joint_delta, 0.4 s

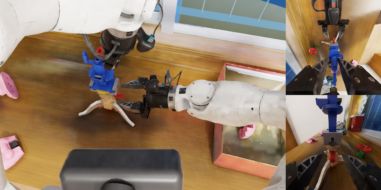R joints -13 -49 -30 -88 70 -26 19, 414 49 106, 18 95 -25, 98 -19 0, 60. L joints -53 -91 55 -87 -66 32 -66, 422 72 283, 5 26 -97, -98 20 0, 27. Camera 0 -25 854, 49 2 -87, 2 -100 -1

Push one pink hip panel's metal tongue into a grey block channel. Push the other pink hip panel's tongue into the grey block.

R520559488434483510478523 L481495494514502494472501
